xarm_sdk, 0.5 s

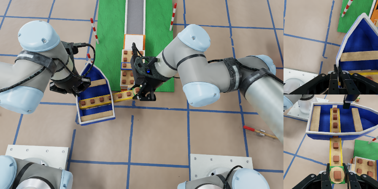R 294 -14 206, -13 50 -86, 96 27 0, 32. L 278 187 216, 0 0 -100, 20 -98 0, 6. Camera -4 -44 900, 39 1 -92, 5 -100 1
right.set_servo_cartesian([294.4, -14.5, 206.3, 179.7, -30.8, 105.6])
right.set_gripper_position(309)
left.set_servo_cartesian([278.1, 187.4, 216.5, -179.9, -0.1, 11.7])
left.set_gripper_position(53)

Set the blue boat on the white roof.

right.set_servo_cartesian([293.0, -9.3, 205.6, 179.7, -30.9, 105.7])
right.set_gripper_position(0)
left.set_servo_cartesian([278.1, 187.4, 216.6, -179.9, -0.1, 11.8])
left.set_gripper_position(2)
